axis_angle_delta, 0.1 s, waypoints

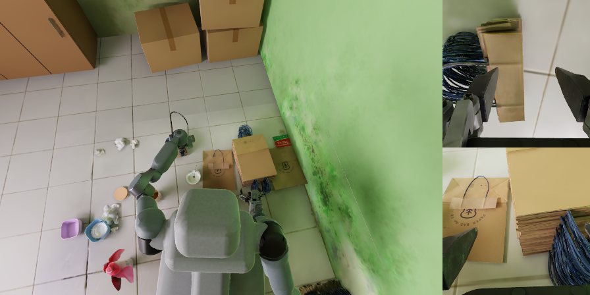R 295 -211 228, 80 11 -59, 14 -99 0, 101. L 555 252 138, 9 12 -99, -94 -32 -12, 57. Camera -11 -21 1550, 40 -1 -92, 3 -100 2

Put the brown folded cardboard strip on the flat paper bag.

left position: 0.5 3.1 -1.0; rotation: 0.69 0.28 0.67 3.0; gripper: 5.8
